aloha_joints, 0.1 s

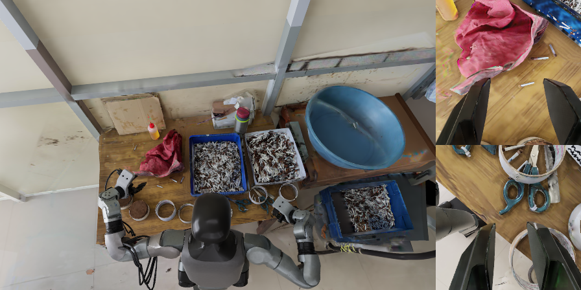R joints 29 -62 -42 -32 24 32 69, 170 -260 77, 36 42 -83, 81 -59 5, 25. L joints 11 73 50 -1 -39 42 -67, 250 325 143, 68 -45 -57, -54 -84 1, 47. Camera -121 1 1166, 48 1 -88, 5 -100 2
[0.185, 1.269, 0.867, -0.026, -0.679, 0.740, -1.177, 0.57, 0.511, -1.076, -0.740, -0.563, 0.416, 0.561, 1.202, 0.31]

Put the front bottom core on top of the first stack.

[0.185, 1.269, 0.867, -0.026, -0.679, 0.740, -1.177, 0.58, 0.534, -1.064, -0.727, -0.522, 0.382, 0.539, 1.205, 0.31]
